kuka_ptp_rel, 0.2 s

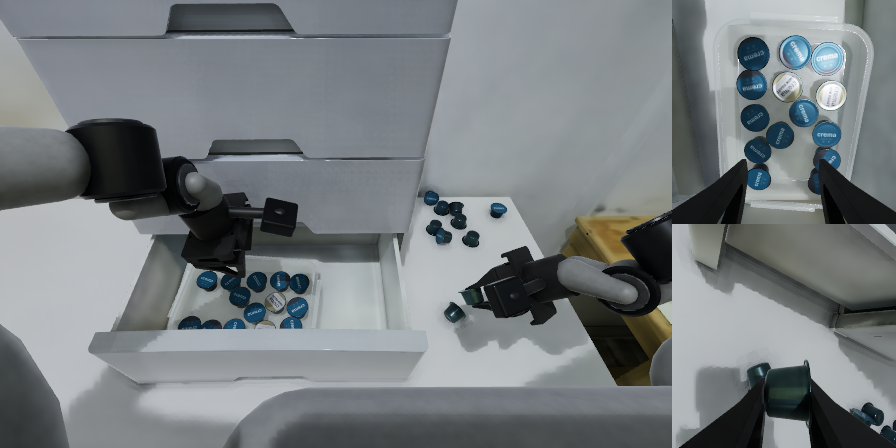R joints 22 152 6 -149 22 -20 10, 350 -166 128, 25 58 -78, 82 30 49, 25. L joints -78 79 -87 -129 13 32 -48, 376 202 192, 11 -16 -98, -99 3 -11, 46. Torso joints 580. Base. Camera 64 61 589, 70 0 -72, 0 -100 0

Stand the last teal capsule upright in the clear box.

R: PTP_REL {A1 -2.33, A2 3.06, A3 -3.01, A4 0.00, A5 -6.93, A6 -3.54, A7 4.86}
R: GRIP(22.2)
L: PTP_REL {A1 -0.06, A2 -0.01, A3 1.70, A4 -0.87, A5 3.98, A6 -1.70, A7 -0.39}
L: GRIP(48.9)
